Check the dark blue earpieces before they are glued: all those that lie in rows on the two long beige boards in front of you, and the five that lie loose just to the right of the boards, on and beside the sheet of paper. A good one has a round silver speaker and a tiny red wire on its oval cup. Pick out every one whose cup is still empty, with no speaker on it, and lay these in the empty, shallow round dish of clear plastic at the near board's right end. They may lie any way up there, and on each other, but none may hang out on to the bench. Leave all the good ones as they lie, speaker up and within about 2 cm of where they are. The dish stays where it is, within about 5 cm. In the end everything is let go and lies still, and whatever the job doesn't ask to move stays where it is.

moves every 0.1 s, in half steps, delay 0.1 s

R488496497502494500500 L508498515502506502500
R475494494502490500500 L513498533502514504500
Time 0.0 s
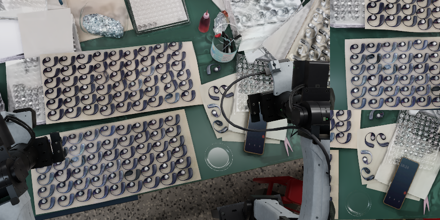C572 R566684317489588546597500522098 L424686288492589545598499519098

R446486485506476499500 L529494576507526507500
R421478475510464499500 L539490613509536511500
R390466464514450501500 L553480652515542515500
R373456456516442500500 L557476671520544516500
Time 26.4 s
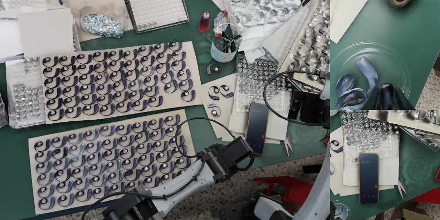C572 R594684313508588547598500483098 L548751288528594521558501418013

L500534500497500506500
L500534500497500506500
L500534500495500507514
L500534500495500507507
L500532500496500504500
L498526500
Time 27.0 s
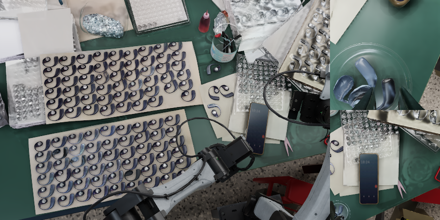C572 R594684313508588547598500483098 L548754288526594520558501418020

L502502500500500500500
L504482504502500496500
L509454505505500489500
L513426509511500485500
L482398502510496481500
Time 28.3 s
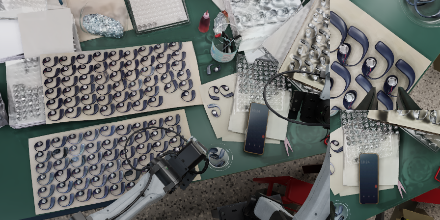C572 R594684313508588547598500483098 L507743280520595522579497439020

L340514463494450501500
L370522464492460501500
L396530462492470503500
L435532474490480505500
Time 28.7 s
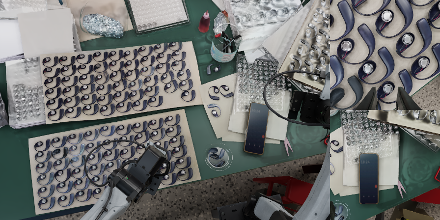C572 R594684313508588547598500483098 L484747275513597523592497461020

L460530484489488507500
L479522494490492505500
L482520496492494505500
L488510497496494502500
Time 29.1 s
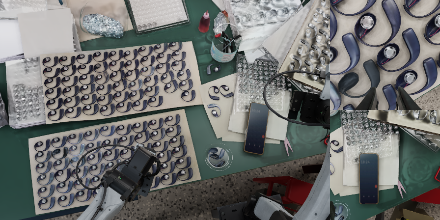C572 R594684313508588547598500483098 L481750274509598518594498465020

L490504497
L492502497
L492502497
L492502497
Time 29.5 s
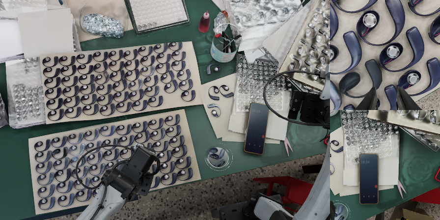C572 R594684313508588547598500483098 L480750275509598518594498466020

L492502497
L494502497
L494502497
L496502496
L498500496
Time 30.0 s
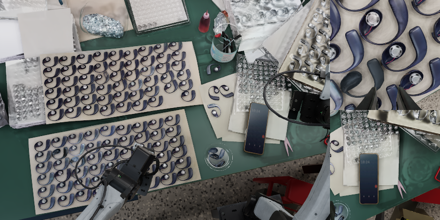C572 R594684313508588547598500483098 L480751274509598518594498467020

hold
hold
hold
hold
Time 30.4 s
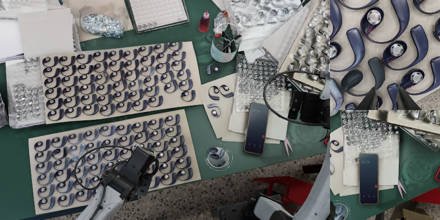C572 R594684313508588547598500483098 L479751274509598518594498467020

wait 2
L494506503496492500500
L491512507492482501500
L489518509488478501500
L491524509486478503500
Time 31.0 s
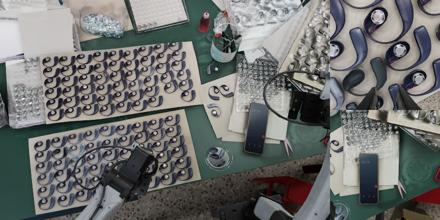C572 R594684313508588547598500483098 L478752274507598516596498472020

L497518508488486503500
L503512510492492503500
L505508514494496501500
L505508514494498503500
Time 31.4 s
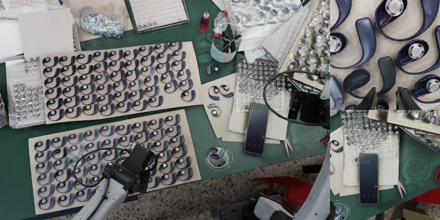C572 R594684313508588547598500483098 L477756274503599510597499478020

L505510514494498503500
L507508511
L505508512496498500500
L505510510494498503500
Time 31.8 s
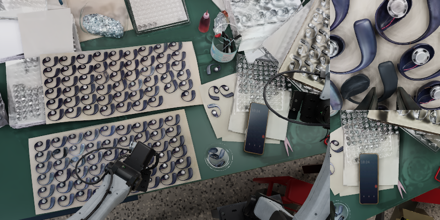C572 R594684313508588547598500483098 L477757274502600508598500478020

L505510510
L505508508
L505502508
L505502508
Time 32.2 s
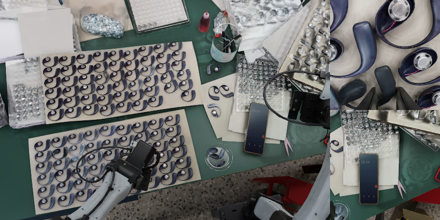C572 R594684313508588547598500483098 L477758274501600507598501479020

L505502508
L505502508
L505502506
L504502504
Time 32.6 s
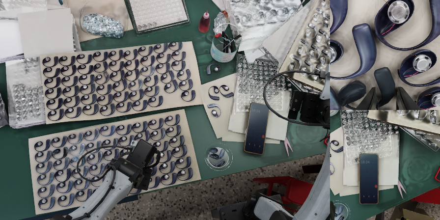C572 R594684313508588547598500483098 L477758275500600506598501479020

L502502504
L502502504
L502502502
hold
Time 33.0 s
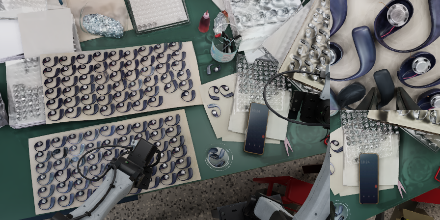C572 R594684313508588547598500483098 L477758275500600506598501479020

hold
L502504502
L502508502498500498500
L502508502498500500488
L502506502498500500488
L498508498500502502495
L498504498
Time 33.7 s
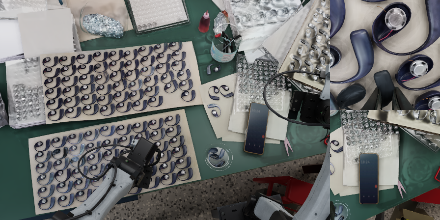C572 R594684313508588547598500483098 L478758276501600505598500479013

L498504498
L498504498
L498506498
L498506498
L496492496506500497490
L496478498512500495490
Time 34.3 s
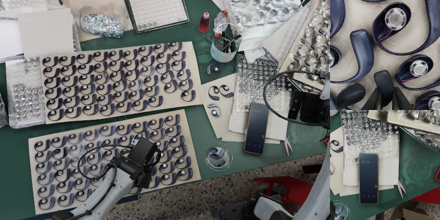C572 R594684313508588547598500483098 L478758276501600505598500479013

L498454502523500488504
L501430506531500485500
L537418508525510486500
L571418509515522490500
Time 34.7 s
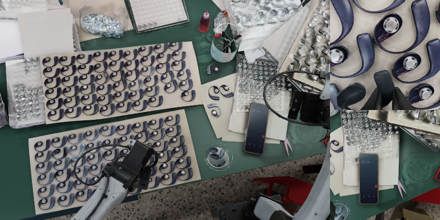C572 R594684313508588547598500483098 L479750278509598519598495479013

L617446509494530505490
L646466512481534514490
L654490509476528522504
L645498504476524524500
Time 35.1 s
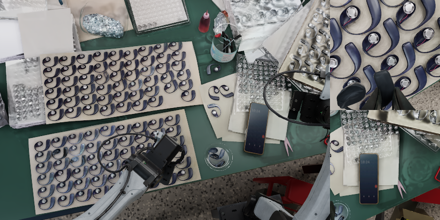C572 R594684313508588547598500483098 L504745283511598514592496461013

L639494501484518522500
L635488503490516517500
L627492502495512513500
L617496501499512508500
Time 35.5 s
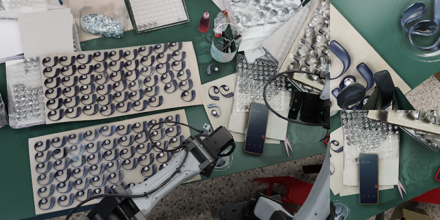C572 R594684313508588547598500483098 L533745287508599508587497451013

L589508501501508508500
L565514504501506506500
L530518497499504510500
L507516491499504510500
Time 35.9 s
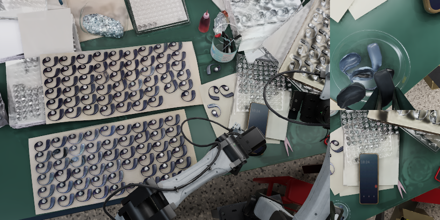C572 R594684313508588547598500483098 L550750289510599509585496447013

L493510489499502510500
L491504489499502510500
L491500491499502510500
L489500493499502508500
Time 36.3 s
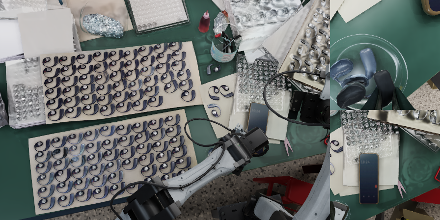C572 R594684313508588547598500483098 L550751288508599507585497447013

L489494493501502508500
L489492493501502506500
L489492491501502506500
L489492491501502506500
L489492493501502506500
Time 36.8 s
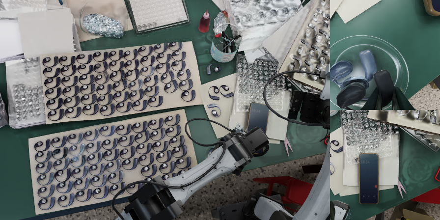C572 R594684313508588547598500483098 L549752288506599508585499447013

L493492493
L496492496
L500490500
L502490502
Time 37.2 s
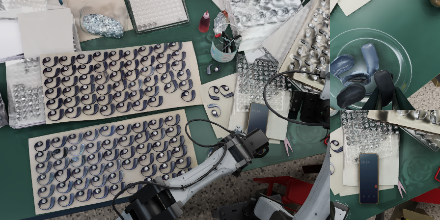C572 R594684313508588547598500483098 L548752287504600507585500447013

L504490502
L504492504
L504492502
L502494502
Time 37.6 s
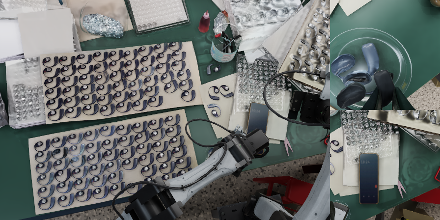C572 R594684313508588547598500482098 L548751288504600507585500447013

L502496502
L502496500
L502496502
L500496500
L500496500
L500496500
L500496500
L500496500
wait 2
L500504500
L500512500498500502500
L498520498
L498524498497500506500
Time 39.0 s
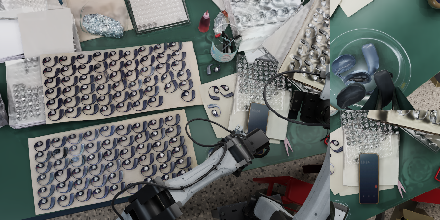C572 R594684313508588547598500482098 L548751288505600508585500447013

L498528498497500506500
L498530498497500506500
L496534498497500506500
L496536496497500506500
L496536496495500509514
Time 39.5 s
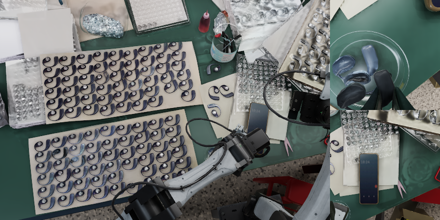C572 R594684313508588547598500482098 L549750288505600508585500447013

L493536495495500509508
L494536497495500509500
L496538496495500509500
L498524498498500504500
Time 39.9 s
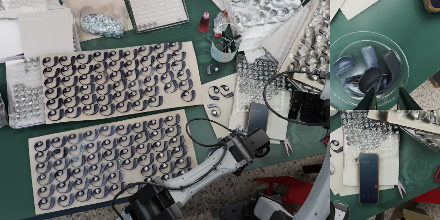C572 R594684313508588547598500482098 L549752288504600507585500447021

L500504500500500500500
L504462504505500491500
L509432505509500487500
L470408505511500485506
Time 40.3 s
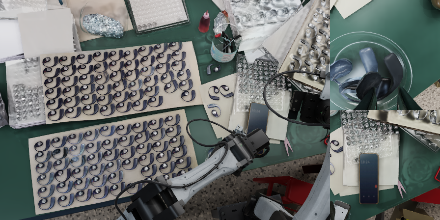C572 R594684313508588547598500482098 L549752288504600507584500447022

L432384507511498485506
L380402506507498489500
L349434515506496495500
L327478515502496500500
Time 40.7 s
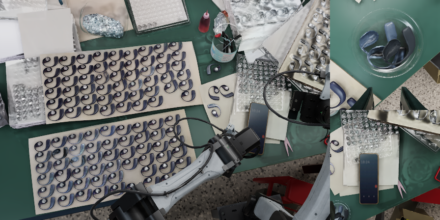C572 R594684313508588547598500482098 L533739287507599510585500448026

L328502511500498500500
L336504508506498495500
L342496509511498489500
L344492511517494486500
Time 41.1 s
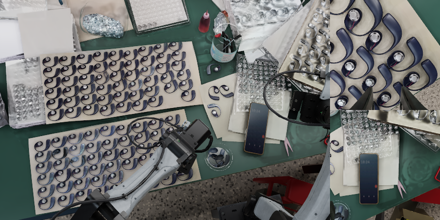C572 R594684313508588547598500482098 L502742287501600508589502454026

L347494513521492484500
L347498513523486488500
L347502513525482490500
L347502513525476492500
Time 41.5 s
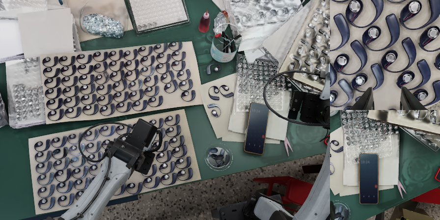C572 R594684313508588547598500482098 L473743288503599516594503466026

L345504513525470494500
L351508514520464496491
L355510514514460499491
L389516517506466497495
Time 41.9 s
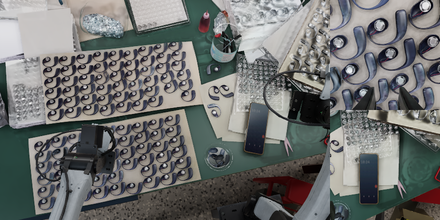C572 R594684313508588547598500482098 L445744289497597523600505492018

L419524514498474496500
L455530510493486495500
L473522513495492494500
L484508518502494496500
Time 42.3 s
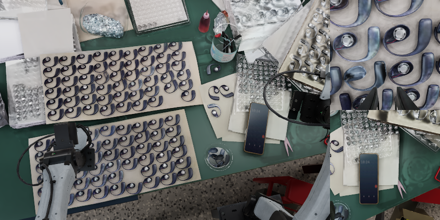C572 R594684313508588547598500482098 L433750288495599515600504505018

L488500517506496495500
L494498517506498495500
L495496515506498495500
L497494514508500495500
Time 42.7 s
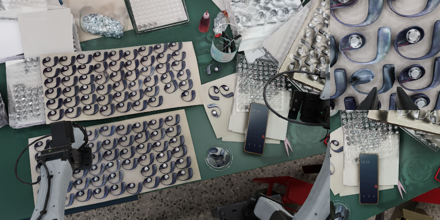C572 R594684313508588547598500482098 L432751288495599514600504507018

L499494512508500495500
L501492512508500495500
L503494512508500495500
L503494512508500495500
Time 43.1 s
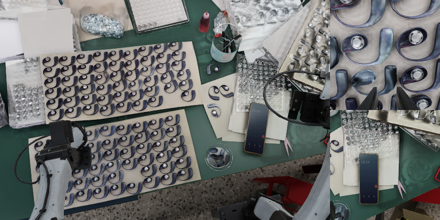C572 R594684313508588547598500482098 L432751289495599514600504507018

L503494512508500497500
L501494510506500497500
L501494508
L501494506
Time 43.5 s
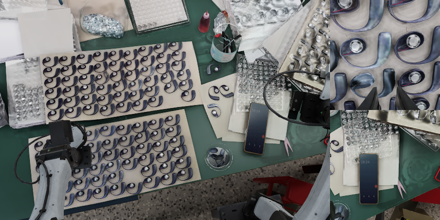C572 R594684313508588547598500482098 L432751289497599516600502507018

L500494504
L500494504
L498496502
L498496502
